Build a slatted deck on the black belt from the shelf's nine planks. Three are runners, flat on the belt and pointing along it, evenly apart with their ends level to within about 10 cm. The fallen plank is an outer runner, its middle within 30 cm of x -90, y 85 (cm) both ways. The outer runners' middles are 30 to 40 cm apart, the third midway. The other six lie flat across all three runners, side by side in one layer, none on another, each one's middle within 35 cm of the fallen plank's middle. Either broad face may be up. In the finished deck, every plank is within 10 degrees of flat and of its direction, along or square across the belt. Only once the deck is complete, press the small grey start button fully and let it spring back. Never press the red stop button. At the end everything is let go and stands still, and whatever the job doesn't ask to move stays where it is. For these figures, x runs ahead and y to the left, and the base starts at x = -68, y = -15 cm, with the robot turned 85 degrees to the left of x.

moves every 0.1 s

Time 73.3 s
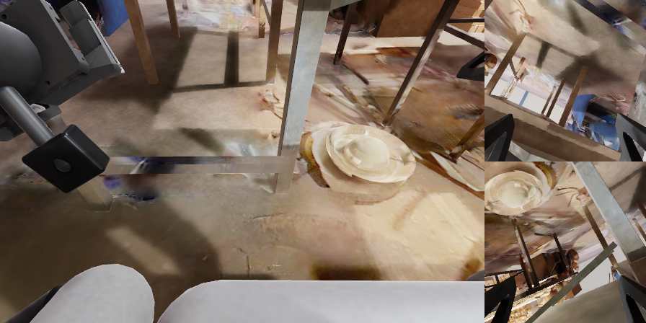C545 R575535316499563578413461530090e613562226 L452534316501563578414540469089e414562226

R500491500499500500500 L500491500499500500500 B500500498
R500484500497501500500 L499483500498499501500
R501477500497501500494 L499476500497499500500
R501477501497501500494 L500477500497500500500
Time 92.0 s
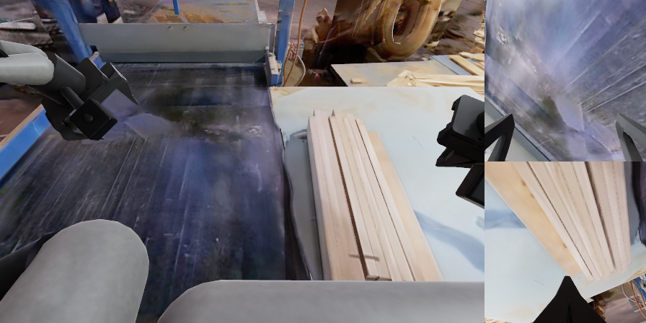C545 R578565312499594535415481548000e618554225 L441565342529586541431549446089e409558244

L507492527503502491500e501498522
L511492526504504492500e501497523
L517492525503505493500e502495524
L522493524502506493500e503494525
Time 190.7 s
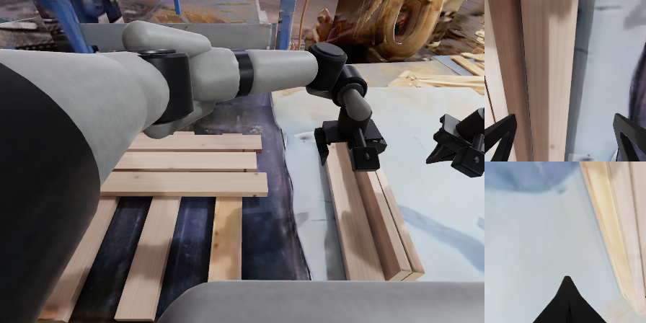C545 R608596344479596518417473549000e614514262 L559597343511599500401511506085e476528305

L512506496499505500500
L506509498
L503509498
L503507498500501500500
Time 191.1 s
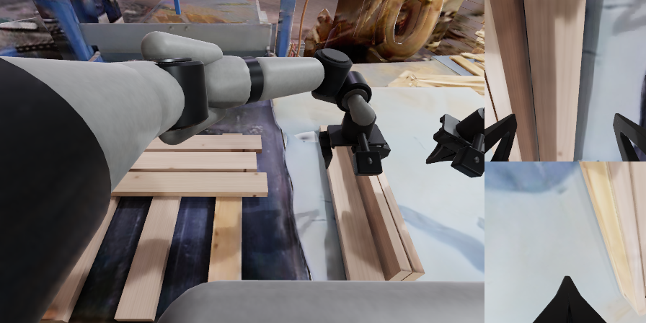C545 R608596344479596518417473549000e614514262 L562600343510599499401510508085e479530305

L503507497
L503507498
L502508498499502500500
L501507497
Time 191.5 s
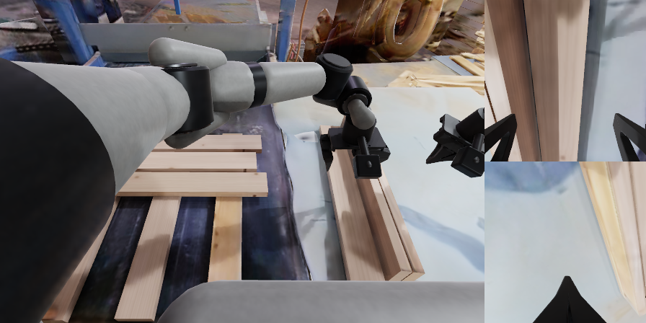C545 R608596344479596518417473549000e614514262 L563603343511599499401511509085e480532305

L501504497
L501501498
L500501498
L500501498
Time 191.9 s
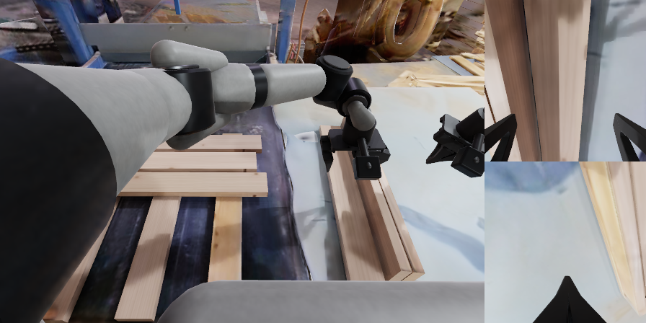C545 R608596344479596518417473549000e614514262 L563603343511599499401511510085e481533305

L500501498
L500500498
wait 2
L501512498
L502523498
L503531498
L505529499
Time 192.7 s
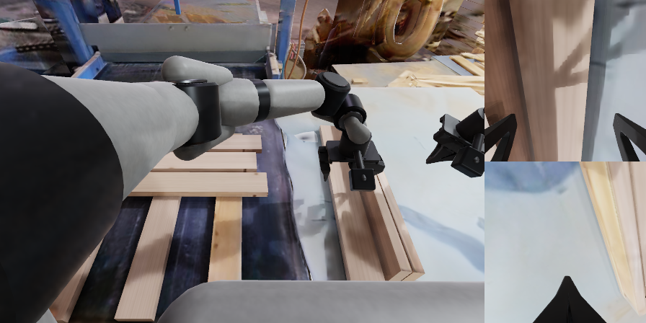C545 R608596344479596518417473549000e614514262 L563612343510599499401510510085e483537305

L506526499
L506524498
L504517499
L503512498
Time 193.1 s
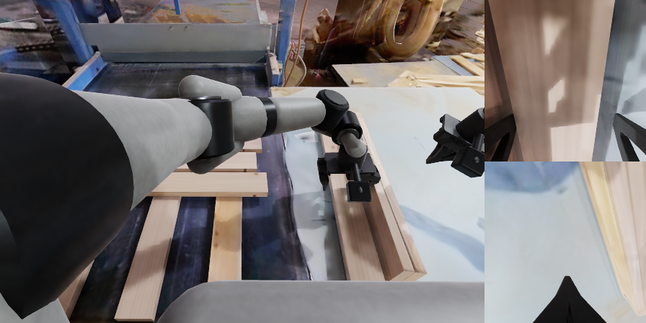C545 R608596344479596518417473549000e614514262 L565621343510599499401511510085e486541305

L502506499
L501504500
L500502500500500500460
L500501500500500500460
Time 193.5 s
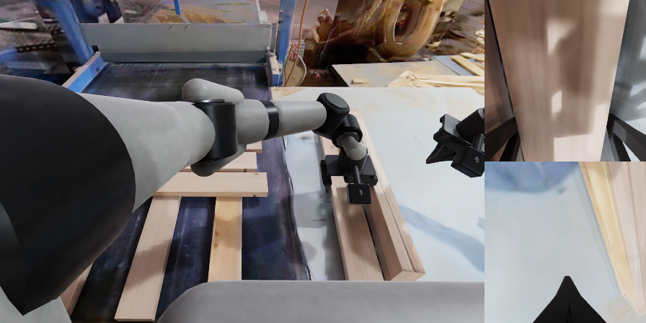C545 R608596344479596518417473549000e614514262 L565622342511599499401511511070e487542304

L500500500500500500460
L499500500500500500460
L499500500500500500460
L499500500500500500460
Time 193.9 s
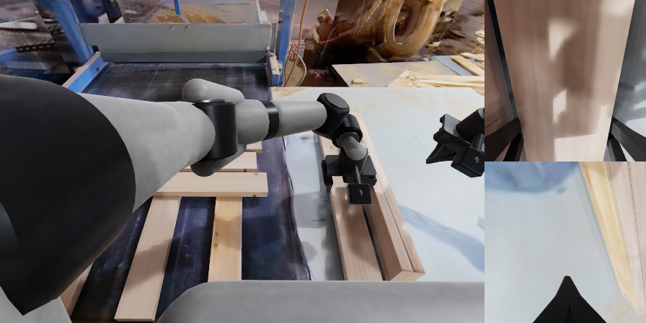C545 R608596344479596518417473549000e614514262 L565622342511599499401511511067e487542305

L496488501
L493475501
L484462503501499501490
L476457508502499502490
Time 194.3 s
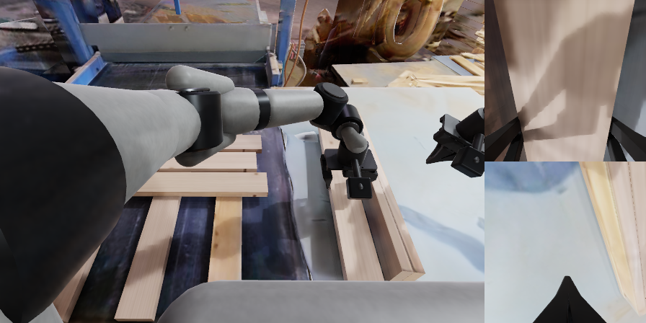C545 R608596344479596518417473549000e614514262 L562614341510600498401510512067e482538305

L473465509502499503490
L476475509
L488485504
L497491502
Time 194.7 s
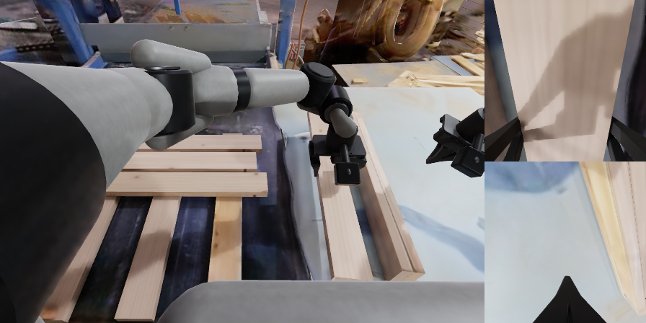C545 R608596344479596518417473549000e614514262 L554607343507600499401507510067e475532305

L501493501
L502493500
L502493500
L502494500
L501495501
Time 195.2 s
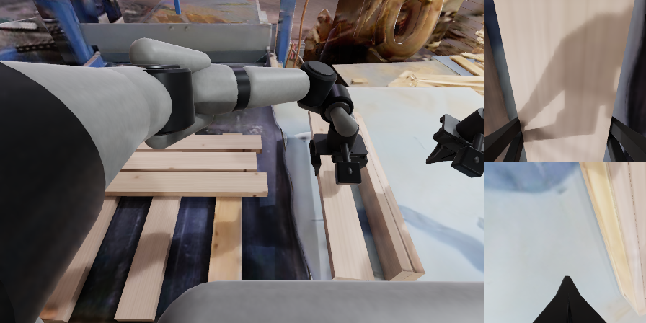C545 R608596344479596518417473549000e614514262 L554606343507600499401507511067e475532305

L501497501
L500498501
hold
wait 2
R487501502499498501500 L487500498499496500490
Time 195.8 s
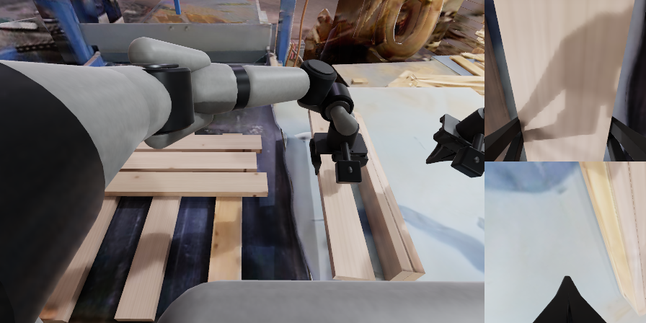C545 R608596344479596518417473549000e614515262 L554606343508600499401508510067e474531305

R473502503497497502500 L474500496499491500490
R465504504496495504500 L462502497499488501490
R462504505496494504500 L458504497499487502490
R462503504496494504500 L460502497500486501490
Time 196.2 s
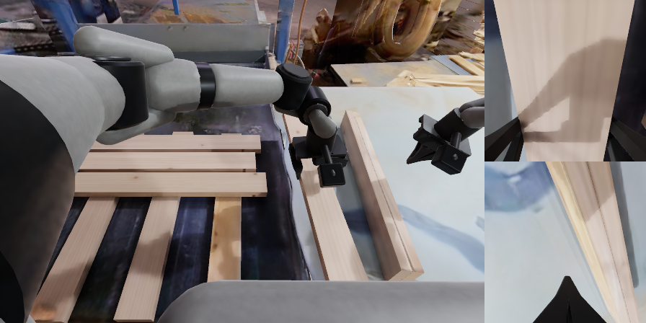C545 R596598345473596512416471546000e612516266 L540606341506600498400506494067e462528303

R476502502497496502500 L475500498500491500490
R479504501498497502500 L475500498500492500490
R474506501497496503500 L469502496500490500490
R470508502496496503500 L462502494499488500490
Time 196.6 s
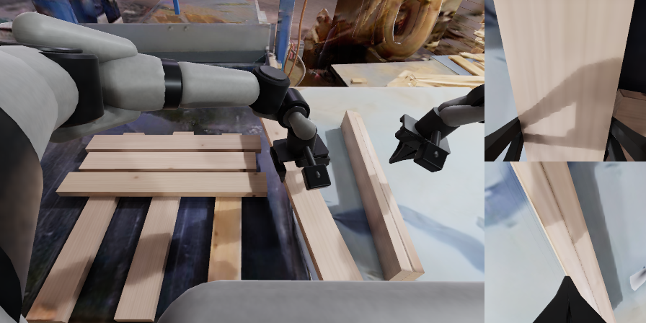C545 R587599347469595508415468543000e611518269 L530606339507600499402507482067e452524299

R477505502497497502500 L471503498499491500490
R488509500498498501500 L473502498500491500490
R494514500 L470500496500489500490
R493518499 L463501494499487500490
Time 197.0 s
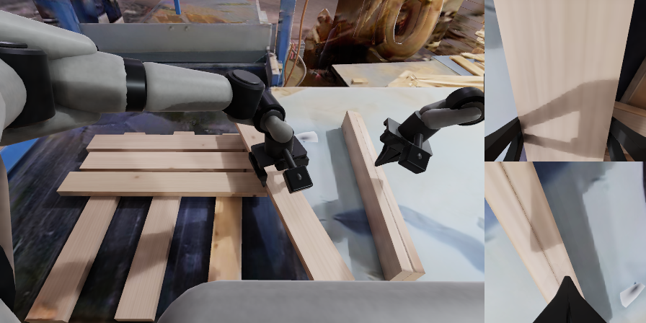C545 R581602347467594504415468541000e610520272 L518606337507600499405506468067e444521294

R493512501500500501500 L471502499500490500490
R496506501 L473501498500491500490
R498504500 L471501495500490500490
R498504500 L463501494499487500490
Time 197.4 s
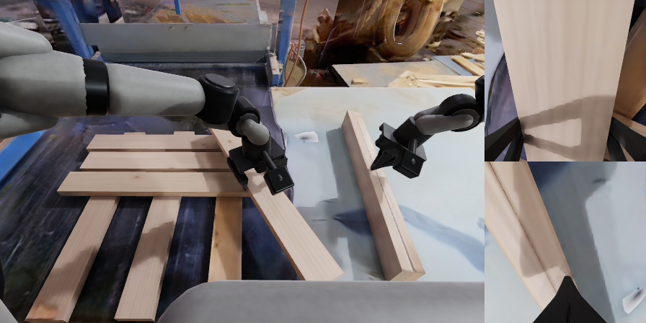C545 R580605346466594504415468541000e610522273 L507606335507600499411506456067e436518288

R499503500 L471502498499490501490
R498504500 L473502497500491500490
R498504500 L471501495500490500490
R499506499 L461501494499487500490
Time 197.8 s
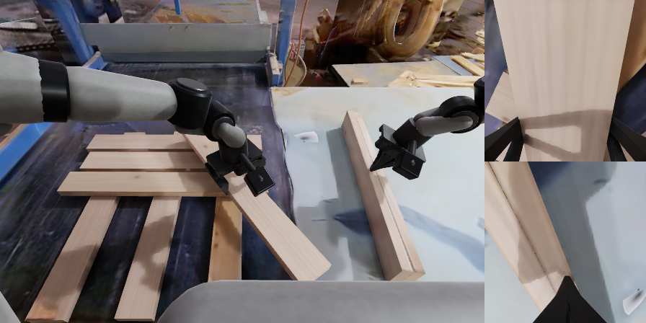C545 R580606346466594504415467541000e610522273 L495607334507600499417505444067e430515282

R500506499 L470502498500490501490
R498506498 L474501497500491500490
R496507497 L472501495500490499490
R493508495 L462502494499487500490
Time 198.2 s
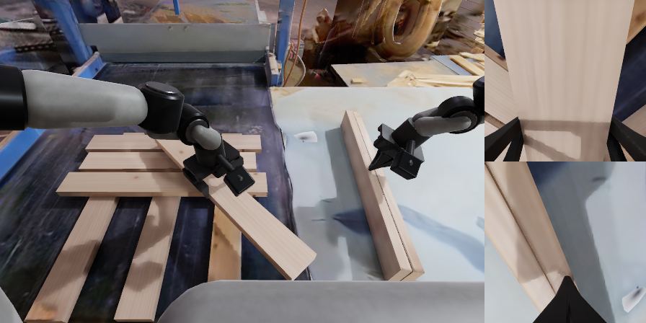C545 R579606347466594506415467541000e610522273 L484607332508600499426505433067e426513275

R495508494 L471502497500490501490
R487508494 L474502496500489501490
R479509493 L472502494500486500490
R480509493 L473503495500488501490
